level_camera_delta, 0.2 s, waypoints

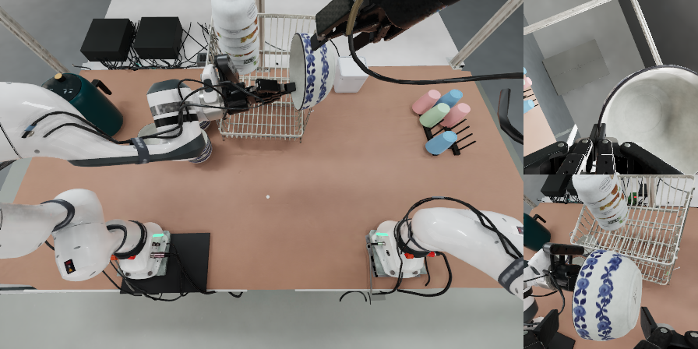R 121 256 338, -41 83 38, 90 30 32, 89. L 68 410 393, 98 -16 8, -12 -91 -40, 4. Camera 936, -1 93 36, 100 2 0

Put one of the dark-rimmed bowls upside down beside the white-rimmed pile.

R500500500500499500501 L519494512502498498496
